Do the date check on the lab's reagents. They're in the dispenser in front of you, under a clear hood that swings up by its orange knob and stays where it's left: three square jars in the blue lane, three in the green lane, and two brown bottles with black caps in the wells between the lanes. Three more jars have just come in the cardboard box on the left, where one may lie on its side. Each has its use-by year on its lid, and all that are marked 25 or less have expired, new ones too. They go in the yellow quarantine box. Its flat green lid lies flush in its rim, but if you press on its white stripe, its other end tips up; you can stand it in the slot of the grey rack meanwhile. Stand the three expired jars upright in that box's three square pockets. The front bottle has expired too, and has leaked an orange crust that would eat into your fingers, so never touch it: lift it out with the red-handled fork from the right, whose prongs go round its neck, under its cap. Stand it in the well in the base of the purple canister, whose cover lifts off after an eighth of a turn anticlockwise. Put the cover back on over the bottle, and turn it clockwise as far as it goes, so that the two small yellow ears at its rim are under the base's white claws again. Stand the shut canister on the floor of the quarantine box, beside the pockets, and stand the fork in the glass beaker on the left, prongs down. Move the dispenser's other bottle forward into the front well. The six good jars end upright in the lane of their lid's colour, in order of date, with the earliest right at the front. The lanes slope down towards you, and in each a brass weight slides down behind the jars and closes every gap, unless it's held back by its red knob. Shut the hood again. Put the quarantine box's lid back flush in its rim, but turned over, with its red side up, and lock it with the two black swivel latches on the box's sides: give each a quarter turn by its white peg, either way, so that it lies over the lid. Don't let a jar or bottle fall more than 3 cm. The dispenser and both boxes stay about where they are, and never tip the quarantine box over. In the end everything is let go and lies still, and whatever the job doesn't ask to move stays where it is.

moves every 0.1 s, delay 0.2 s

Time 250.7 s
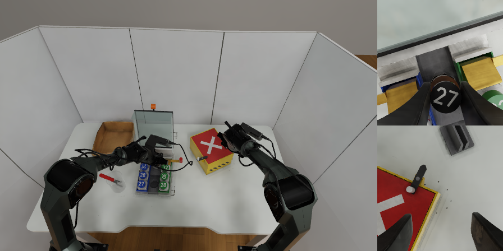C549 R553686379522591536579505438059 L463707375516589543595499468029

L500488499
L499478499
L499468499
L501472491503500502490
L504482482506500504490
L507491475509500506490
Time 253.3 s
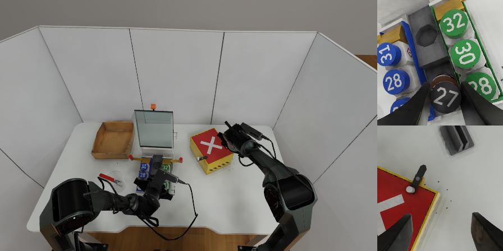C549 R553686379522591536579505438059 L466709347496571570590533472029

L496505508483500488490
L496504508483500487490
L497503506485500489490
L498502505488500491490
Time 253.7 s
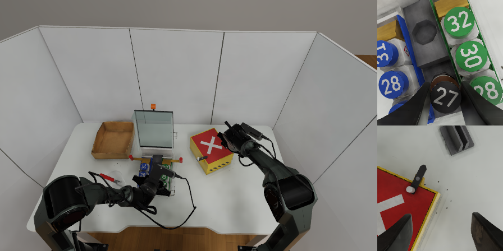C549 R553686379522591536579505438059 L464710350503581559593519469029

L498502504490500492490
L498501504490500492490
L497501505490500493490
L499501504493500495490
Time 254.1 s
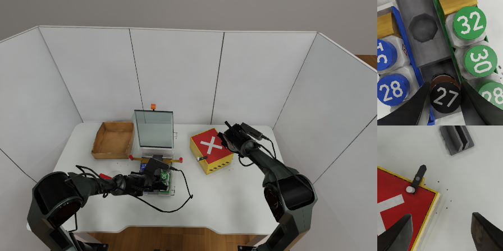C549 R553686379522591536579505438059 L463711352510586550594507468029

L500500502496500497490
hold
hold
hold
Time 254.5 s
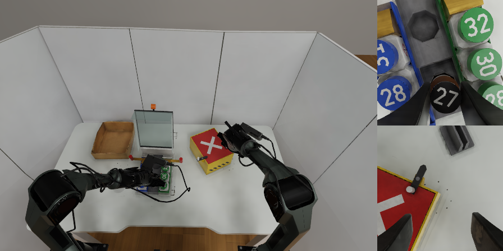C549 R553686379522591536579505438059 L462712353515589543594500467029

hold
hold
L500500500500499500514
L501500499500500500510
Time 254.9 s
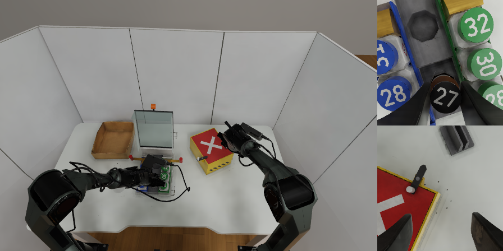C549 R553686379522591536579505438059 L462712353516589543594499467029

L501500499500500500508
hold
hold
hold
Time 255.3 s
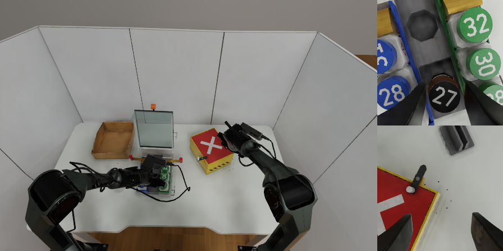C549 R553686379522591536579505438059 L462712353516589543595499467039

L499482500
L499465501
L501446509505500498500
L505435517509499496500
L505430521512498494500
L503429521513497494500
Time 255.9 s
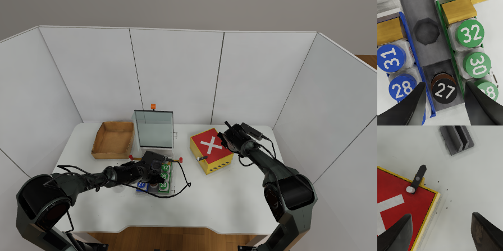C549 R553686379522591536579505438059 L462700355516588545595499469039

L500429519513497494500
L499429518513497494500
L499429521512496494500
L500429524512496495500
